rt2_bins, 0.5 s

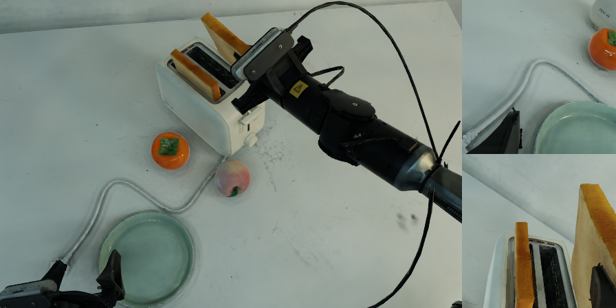R 431 -17 302, 84 46 -30, 54 -79 30, 13. L 168 273 126, 90 -12 -41, 0 -95 30, 100. Camera 24 47 767, 45 -5 -89, -10 -99 0

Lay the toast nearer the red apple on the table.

0 84 113 117 82 124 130 255 128 128 128 128 128 128 0
